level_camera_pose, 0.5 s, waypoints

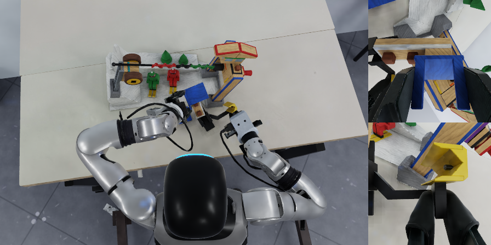R 150 929 332, -36 37 86, 85 -25 46, 8. L 4 863 347, 39 62 67, -35 -58 74, 47. Camera 1013, 0 95 31, 100 0 0
R538732333464537586585475546008 L501716337539562567465442574047

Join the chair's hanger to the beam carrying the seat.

R538732333464537586585475546000 L502716337539561569464441573034
